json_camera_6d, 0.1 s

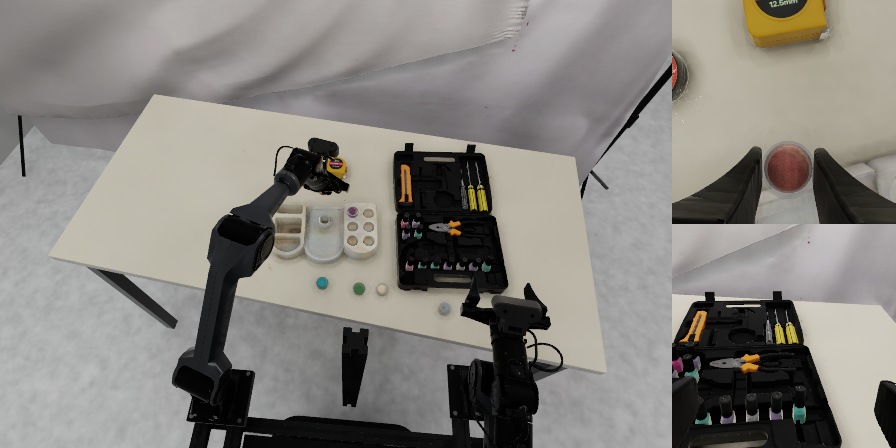R 341 130 818, 19 -70 68, 98 14 -12, 100. L -34 -102 1092, 14 16 98, 94 27 -18, 27. Camera 962, -2 -51 -86
{"right": {"position": [0.341, 0.130, 0.818], "rotation": [0.010, -0.695, -0.719, 0.982, 0.142, -0.124], "gripper": 0.100}, "left": {"position": [-0.034, -0.102, 1.092], "rotation": [0.296, -0.949, 0.113, 0.944, 0.272, -0.184], "gripper": 0.027}}

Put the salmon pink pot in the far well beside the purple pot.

{"right": {"position": [0.341, 0.130, 0.818], "rotation": [0.009, -0.695, -0.719, 0.982, 0.142, -0.124], "gripper": 0.100}, "left": {"position": [0.002, -0.093, 1.069], "rotation": [0.329, -0.935, 0.133, 0.932, 0.300, -0.203], "gripper": 0.021}}
